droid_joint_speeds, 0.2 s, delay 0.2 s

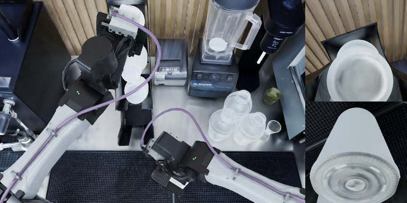R joints 57 88 69 -56 -1 -4, 156 -64 116, 11 22 -97, 88 -48 -1, 86. L joints -32 95 100 -1 -22 16, 470 95 453, 98 -18 7, -16 -96 -25, 62. Camera -3 4 948, 45 3 -89, 3 -100 -2

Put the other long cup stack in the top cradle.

[0.00, -0.01, -0.01, 0.00, 0.00, 0.00, 0.00, 0.01, 0.00, 0.00, -0.01, 0.01, 0.00, 0.76]
